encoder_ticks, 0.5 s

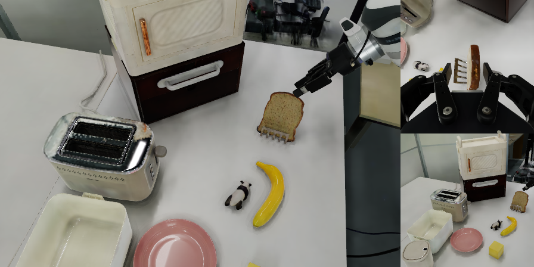R joints -18 2 -39 -123 55 121 -76, 438 -386 163, 63 28 -72, -5 -92 -40, 58. Camera 512 283 820, 18 -55 -82, -95 -30 0
1847,2070,1607,644,2669,3423,1183,58

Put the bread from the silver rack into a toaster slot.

1861,2112,1629,612,2755,3482,1114,18
